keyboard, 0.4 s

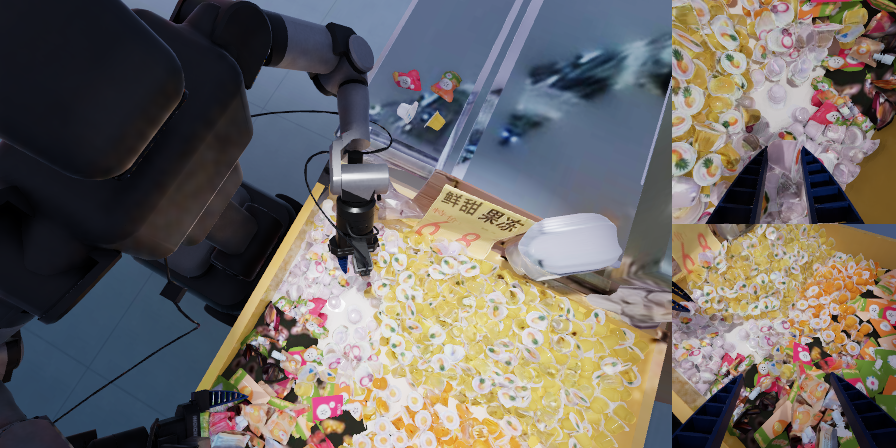R -177 717 -180, 75 65 11, 14 1 -99, 86. L 42 891 141, -1 83 -56, -97 -14 -18, 30. Camera 1081, 0 96 28, 100 0 0

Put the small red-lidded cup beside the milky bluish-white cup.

L> d40 r73 w79 k2 q10 j9 x30
